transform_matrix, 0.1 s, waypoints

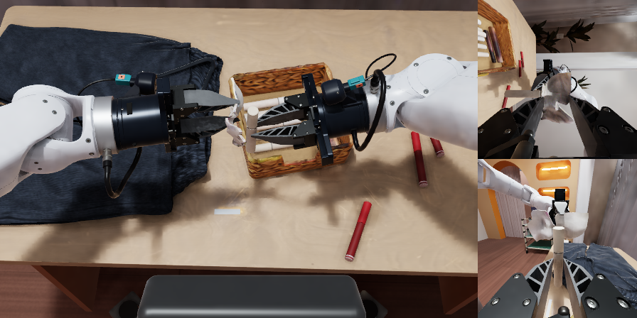R 406 -16 218, -13 98 -14, 99 13 1, 14. L 398 20 266, 14 -99 -7, 1 -7 100, 38. Camera 8 3 851, 48 1 -88, 0 -100 -1
right matrix: -0.023 0.991 -0.128 0.406 0.134 0.130 0.982 -0.016 0.991 0.006 -0.136 0.218; gripper: 0.014
left matrix: 0.990 0.012 0.140 0.398 0.140 -0.072 -0.987 0.020 -0.002 0.997 -0.073 0.266; gripper: 0.038

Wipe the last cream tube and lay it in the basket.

right matrix: -0.024 0.992 -0.127 0.405 0.132 0.129 0.983 -0.015 0.991 0.007 -0.134 0.217; gripper: 0.000
left matrix: 0.990 0.006 0.140 0.398 0.140 -0.054 -0.989 0.023 0.001 0.999 -0.054 0.227; gripper: 0.000
